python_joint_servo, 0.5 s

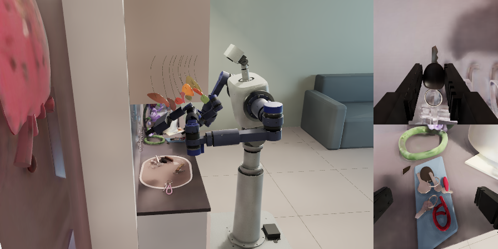R joints -58 71 24 -145 -31 124 61, 345 -273 76, 77 -21 -60, -26 -96 1, 75. L joints -8 90 6 -96 -31 83 86, 579 2 178, 80 -16 -58, 17 99 -3, 19. Camera 534 1778 871, -9 -93 -34, -100 10 0
right.servo_j([-1.007, 1.241, 0.421, -2.533, -0.547, 2.157, 1.065])
right.gripper.move(0.075)
left.servo_j([-0.140, 1.577, 0.105, -1.676, -0.539, 1.451, 1.498])
left.gripper.move(0.019)

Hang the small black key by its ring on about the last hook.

right.gripper.move(0.076)
left.servo_j([-0.134, 1.573, 0.113, -1.650, -0.535, 1.418, 1.506])
left.gripper.move(0.000)
